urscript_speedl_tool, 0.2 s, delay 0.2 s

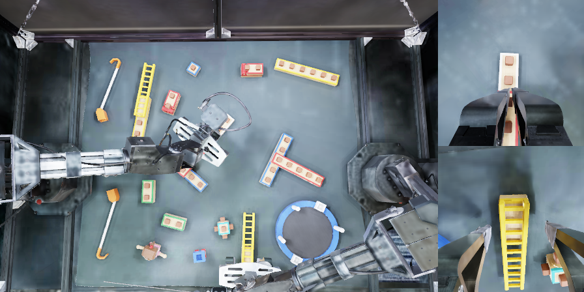R 67 820 -227, -1 100 0, -100 -1 5, 59. L -18 782 127, 38 83 41, 78 -4 -63, 0. Camera 853, -1 99 11, 100 1 0

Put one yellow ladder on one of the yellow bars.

speedl(in_tool([-0.003, 0.002, 0.004, 0.00, 0.00, 0.00]), a=5) # right
rq_move(9) # right
speedl(in_tool([0.000, 0.000, 0.000, 0.00, 0.00, 0.00]), a=5) # left
rq_move(255) # left
